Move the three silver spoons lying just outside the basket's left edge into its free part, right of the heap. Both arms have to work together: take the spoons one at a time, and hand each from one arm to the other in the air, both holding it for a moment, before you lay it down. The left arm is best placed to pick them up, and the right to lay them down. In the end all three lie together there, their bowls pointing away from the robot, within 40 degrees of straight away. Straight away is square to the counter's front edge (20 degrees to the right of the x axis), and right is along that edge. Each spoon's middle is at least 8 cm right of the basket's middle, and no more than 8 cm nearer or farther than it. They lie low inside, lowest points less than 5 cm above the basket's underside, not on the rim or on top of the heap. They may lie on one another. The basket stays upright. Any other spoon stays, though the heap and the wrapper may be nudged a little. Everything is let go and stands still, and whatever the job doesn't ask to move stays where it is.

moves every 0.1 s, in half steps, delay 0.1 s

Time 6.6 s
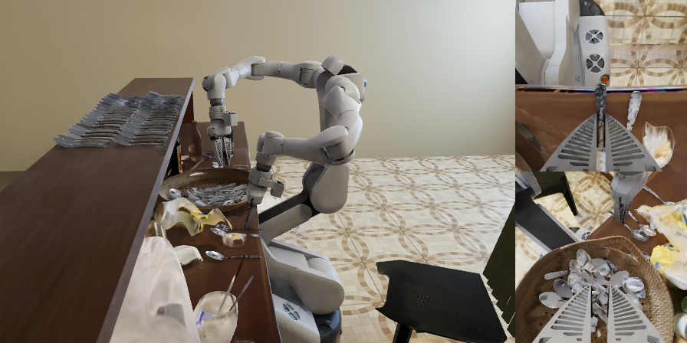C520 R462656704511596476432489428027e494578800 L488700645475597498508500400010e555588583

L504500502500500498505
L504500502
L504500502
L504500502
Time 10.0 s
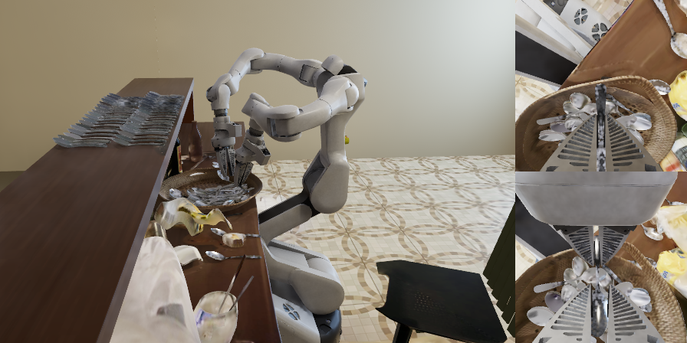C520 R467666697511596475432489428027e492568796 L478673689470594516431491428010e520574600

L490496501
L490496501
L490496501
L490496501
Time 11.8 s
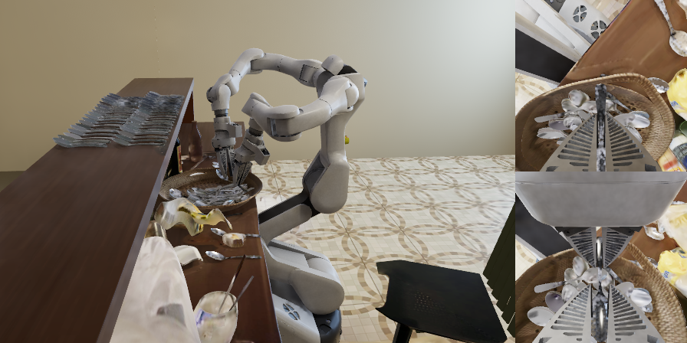C520 R467666697511596476432489428027e492569796 L476672689469594517431490428010e520574599

R505522494
R507530491500500498500
R507528493
R505522494
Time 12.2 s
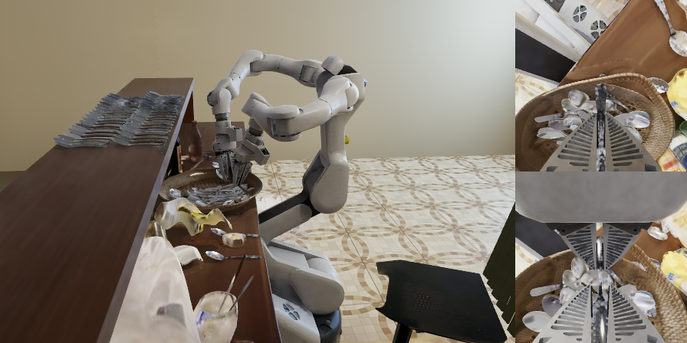C520 R468671696511596476432490428027e492570795 L476672689469594517431490428010e520574599

R500512496500500500495
R498506498500500500495
R498502500500500500489
R498500500500500500489
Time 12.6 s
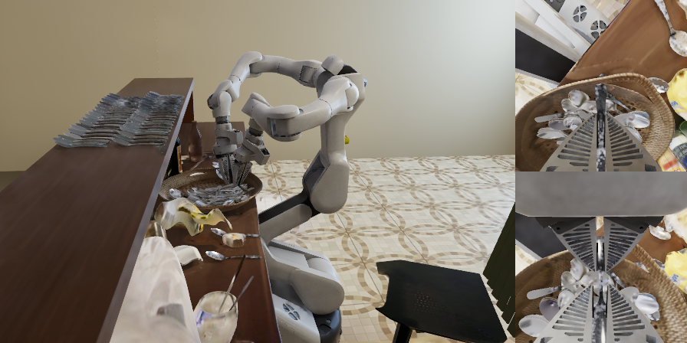C520 R468673696512596476431490428018e492572794 L476672689469594517431490428010e520574599

R500498498500500500490
R500498498500500500494
R500498500500500500495
R500498500500500500495
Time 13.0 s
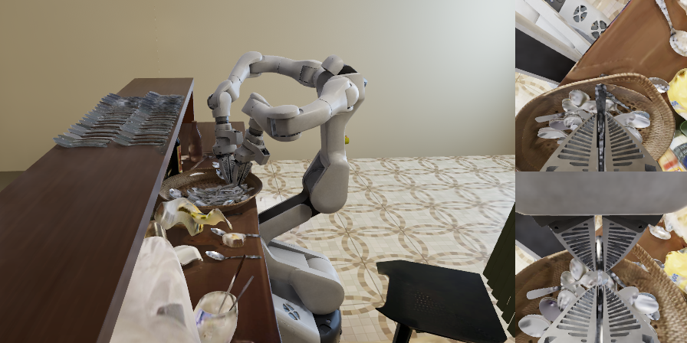C520 R468673696511596476431490428007e492572794 L476672690469594517431490428010e520574599

R500498500500500500495
R500498500500500500495
R500498500500500500505
hold
L500500498500500500516
L500500498500500500516
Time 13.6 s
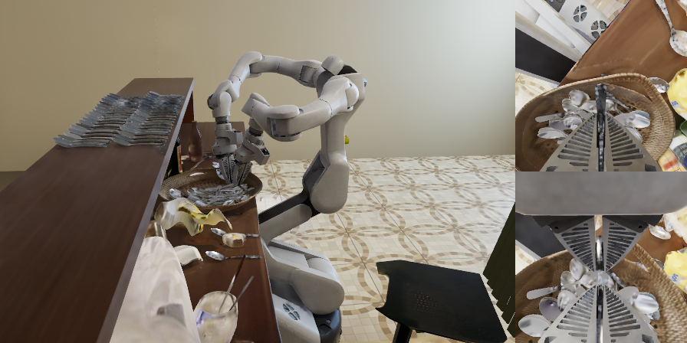C520 R468673696511596476431490428007e492572794 L476672690469594517431490428014e520574599

L500500498500500500511
hold
hold
hold
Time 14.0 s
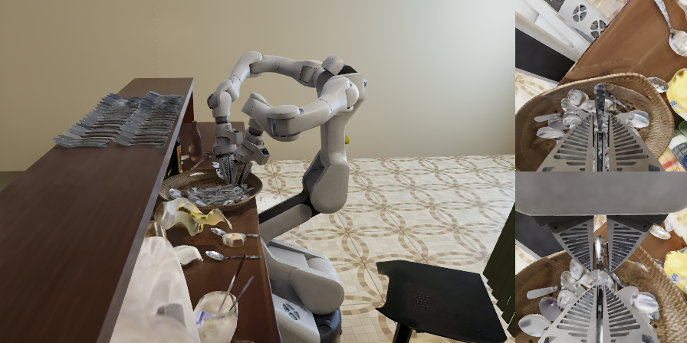C520 R468673696511596476431490428007e492572794 L476672689469593517431490428024e521572599

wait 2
L504498500
R500500500 L507492493
R500500502500498500500 L510484483e511462489
R494502521502492500500 L518480462500490496500e527452477
R484502538504486502500 L511472443500482496500
R470502565506480505500 L517488417501472492500
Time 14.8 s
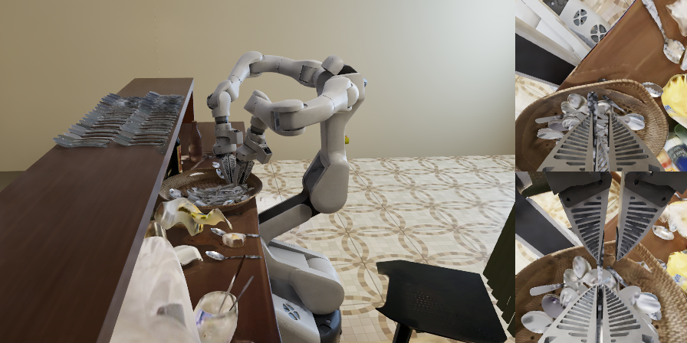C520 R468673700513597478435491424007e493572796 L478669683469594515435491425024e526568595

R464502584505474507500 L521504400501464488500
R456500602507468507500 L525522388502458486500
R453500609507464507500 L526530382502456486500
R453502613507464507500 L530538381502456484500
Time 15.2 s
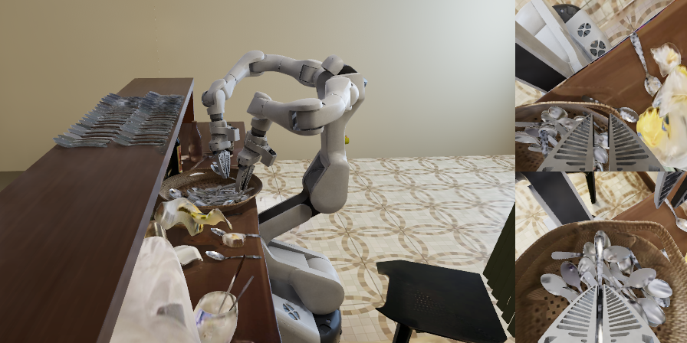C520 R461674716513598484451492413007e495571801 L481670665472596509453495412024e538566587

R455506616509464507500 L531542385502454482500
R455508616509464507500e509490511 L528546393504456484500
R457510616509464505500e505490507 L526546398504460486500
R452510601507466507500 L519552418503468492500
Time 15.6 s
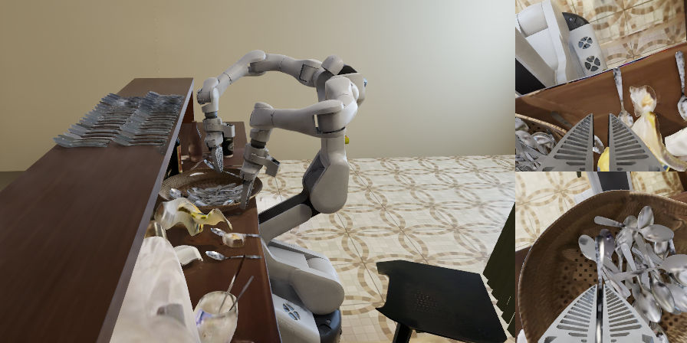C520 R453675739511599494475497403007e497572804 L485678643479598504479499402024e552567582

R457520592506470505500 L513558435500474498500
R470540569504478500500 L512564463502484502500
R476550550504482498500 L510566483501492506500
R485554524502490496500e483526470 L509554495503496506500
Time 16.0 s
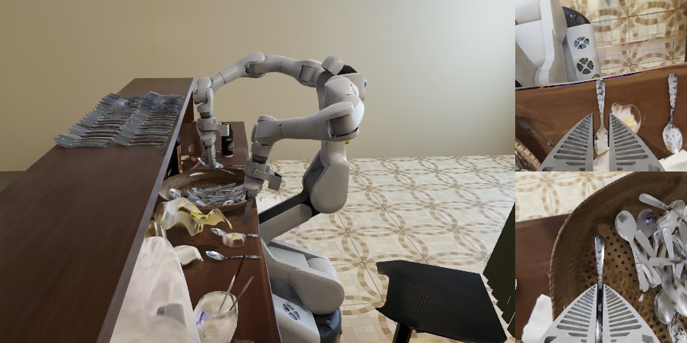C520 R445680756509600500494500400007e497574803 L487689631479598501493499400024e558568580

R491554507500496496500e484526468 L504540502503498508500
R494540501 L486512498503498510500
R498530500 L476492501503500510500
R498514498 L460476495501500512500
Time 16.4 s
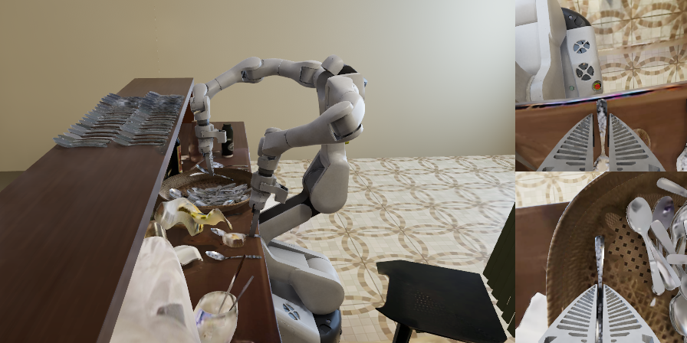C520 R442689758510599500497501400007e494578799 L491699632478597502494500400024e558568580

R500506500 L474484495501498508500
L484490498
L480488498
L492496499
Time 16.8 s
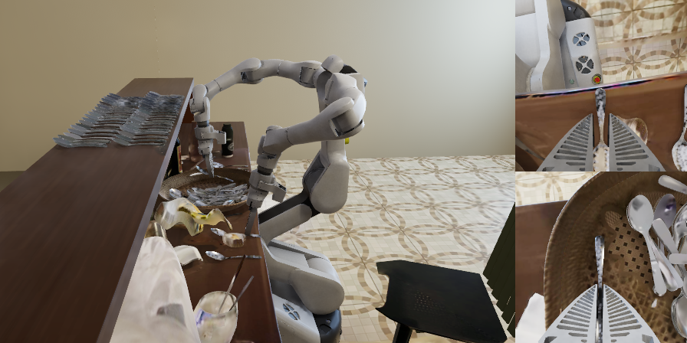C520 R442689758511599500497501400007e494579798 L488697631474597502494501400024e558566580

hold
hold
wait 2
R500506500 L500502500
R500510500 L498504500
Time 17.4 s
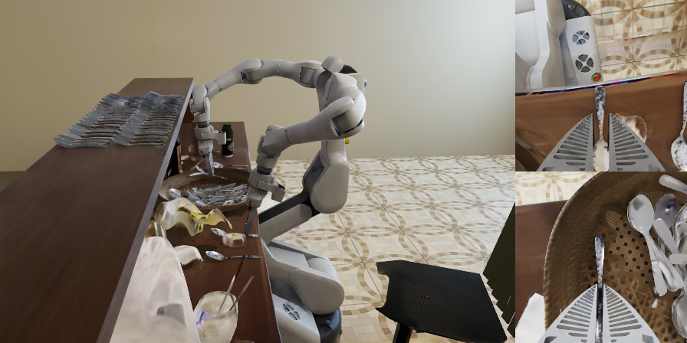C520 R442690758510599500497501400007e494579798 L488697631474597502495501400024e558566581

R502520498 L496508502
R500526498 L498512502500498498500
R500528500 L500514502
R500526500 L502512502
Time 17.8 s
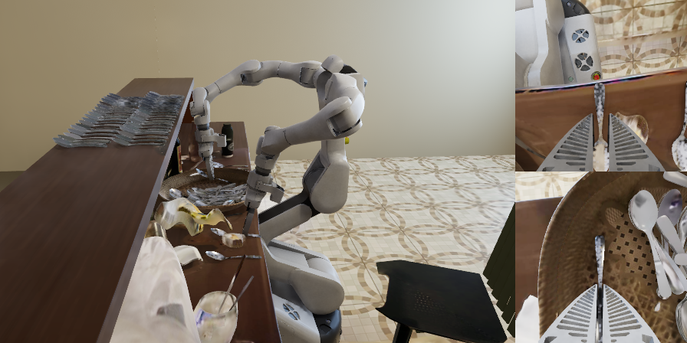C520 R442694758510599500497500400007e494582797 L486698631474597501495500400024e556566581

R502522502 L504512504
R502520500 L504510504e483490504
R502514500e497514490 L506508505500498500495e485488504
R500500500 L500500500500500500500
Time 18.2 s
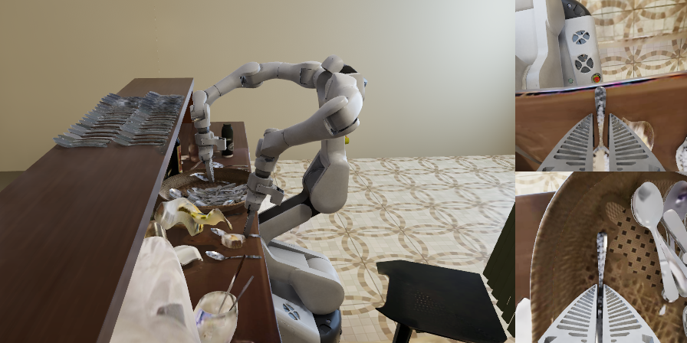C520 R442697757510599500497500400007e494584796 L487700631475597501496500400023e554565581

R500500500 L500500500500500500504
L504502500500500500505
hold
hold
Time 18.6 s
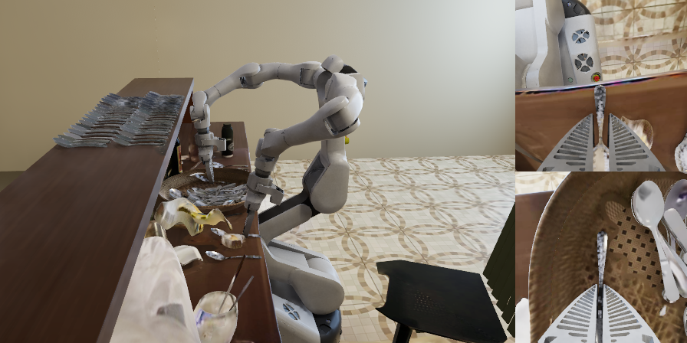C520 R442697758510599501497501400007e494584796 L486700631474597502496500400024e554566581

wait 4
R500502500 L500500500500500500495
R502504502 L500500500500500500495
R502506502 L500500500500500500489
R502508502498500500500 L500500500500500500490
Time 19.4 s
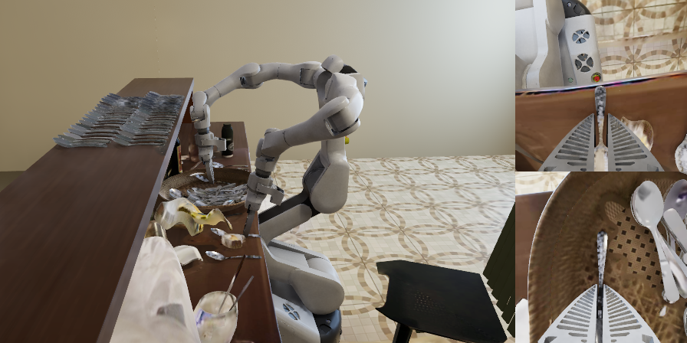C520 R442698757511599500497501400007e494584796 L487700631475597502496501400017e554566581

R502506504498500500514 L500500500500500500492
R501504506500500498513 L500500500500500500494e492492503
R502502504500500498509 L500500500500500500495e492492503
L498498500500500500495
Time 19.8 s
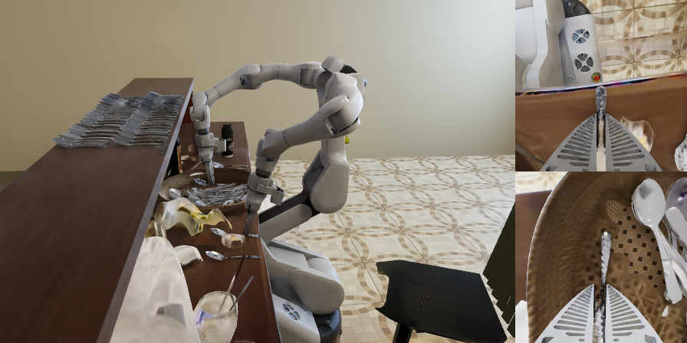C520 R442698758511599500496500400018e494585796 L487700631474597501496500400011e554565581

L500500500500500498505
hold
L504500502
L506500505
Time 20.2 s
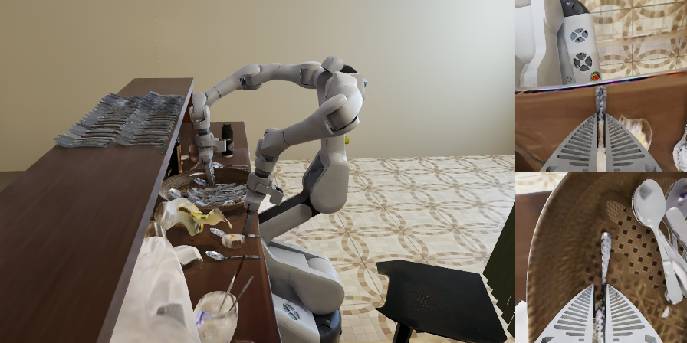C520 R443699758511599500496500400018e494585796 L486700631474597501496500400011e553564582

L506500505
L506502505
L506502505
L506502505
L506502505
L506502505
L506500505
L504500502
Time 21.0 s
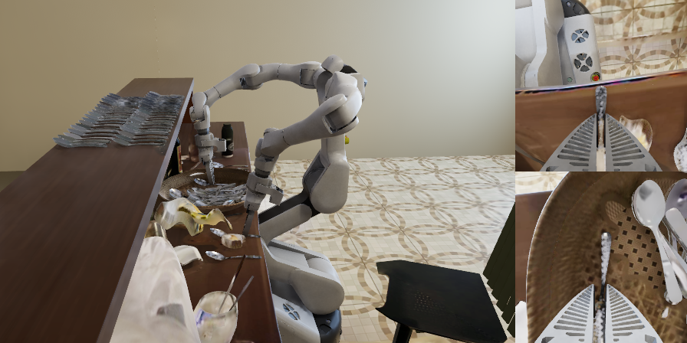C520 R443699758511599499497500400018e494585796 L486700631475597501496500400011e553564582

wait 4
R502490500 L504496502
R504480500 L506492503500502500500
R506458501502500502510 L509484513500512500500
R508442499502502502510 L510480519498518502500
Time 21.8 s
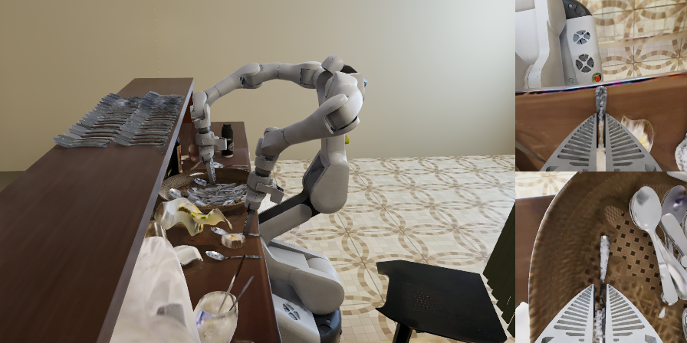C520 R444696757512599499497500400020e494583797 L487699632476597502495501400011e554564582

R510422485498510502506 L503468530498526504500
R513412475498516500500 L500458538500532504500e493472505
R515404457496522500500 L493442543498532504500e489462507
R517404444494528499500 L477422542497528508500
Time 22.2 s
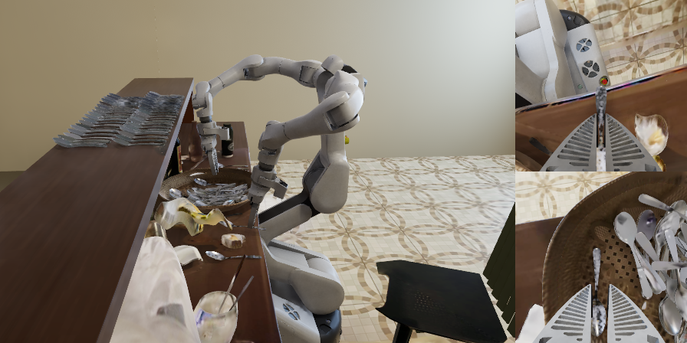C520 R448681753513599496488498401027e496575803 L490693639477597507477501403011e554561582

R518412430494534497500 L484426551497524506500
R521422422494536497500e507436505 L483428556497522506500
R524438412494536497500e504438496 L474442571495524507500
R519442402494536499500 L472456585495528509500
